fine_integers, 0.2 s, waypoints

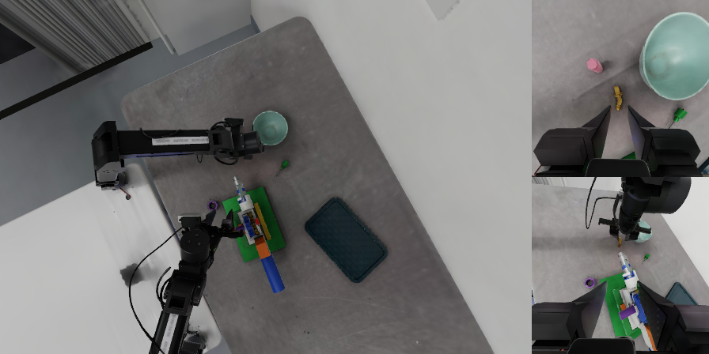R 295 21 186, 49 47 -73, 85 -44 29, 49. L 429 190 50, 20 11 -97, 84 -52 12, 25. Camera 413 -17 936, 5 10 -99, 88 -47 0
29484,2139,18560,-23261,-15994,-10898,4900,42884,18981,4981,27156,15317,3704,2540

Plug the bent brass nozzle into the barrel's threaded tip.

29500,2130,18566,-23263,-16002,-10902,4974,43104,19082,3489,26928,15388,4125,2398
